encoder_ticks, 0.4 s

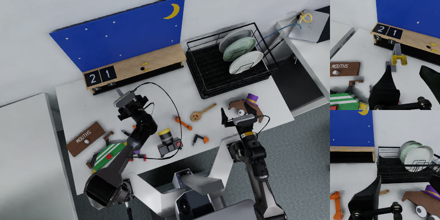R joints -7 0 -1 3 18 -6, 181 -311 178, 97 -9 -25, -8 -100 6, 102. L joints -49 89 -65 54 61 -93, 349 141 215, 72 24 -65, 34 -94 2, 64. Camera 23 72 1080, 26 -8 -96, -32 -95 0
1969,2048,2040,2087,2258,1978,102,1493,3064,1304,2663,2738,985,64

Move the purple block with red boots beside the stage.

1969,2048,2040,2087,2258,1978,102,1493,3073,1311,2675,2737,978,65
